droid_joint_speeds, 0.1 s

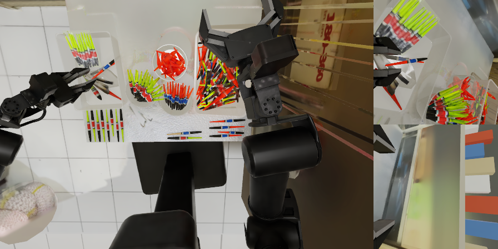R joints 18 -8 -3 -136 -9 38 4, 461 -221 279, 96 15 -24, 15 -99 0, 107. L joints -1 53 -31 -106 15 25 -35, 361 182 59, 27 -61 -74, -91 -41 0, 26. Camera 344 -122 699, -26 4 -96, -13 -99 0

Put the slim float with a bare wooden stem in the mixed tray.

[0.00, 0.00, 0.00, 0.00, 0.00, 0.00, 0.00, 0.00, 0.04, 0.13, 0.13, -0.32, 0.14, 0.25, 0.00, 0.75]
